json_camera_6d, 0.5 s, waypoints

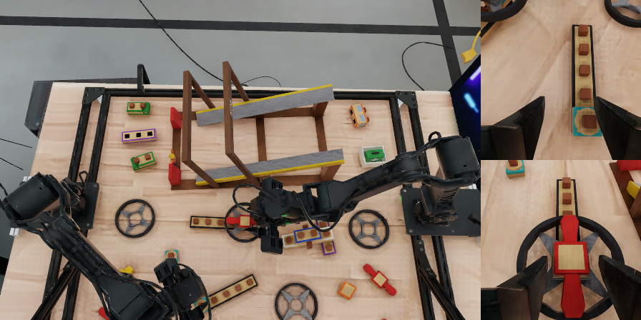R 25 152 994, -71 25 66, 5 -92 40, 45. L -92 310 912, 54 9 84, 46 80 -38, 45. Camera 1029, 1 -40 -92
{"right": {"position": [0.025, 0.152, 0.994], "rotation": [-0.704, -0.314, -0.637, 0.049, -0.916, 0.398], "gripper": 0.045}, "left": {"position": [-0.092, 0.310, 0.912], "rotation": [0.704, -0.593, -0.390, 0.461, 0.800, -0.385], "gripper": 0.045}}

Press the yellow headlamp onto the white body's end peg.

{"right": {"position": [0.094, 0.163, 0.955], "rotation": [-0.911, -0.096, -0.400, -0.066, -0.926, 0.373], "gripper": 0.045}, "left": {"position": [-0.214, 0.279, 0.929], "rotation": [0.755, -0.622, 0.210, 0.652, 0.676, -0.343], "gripper": 0.045}}
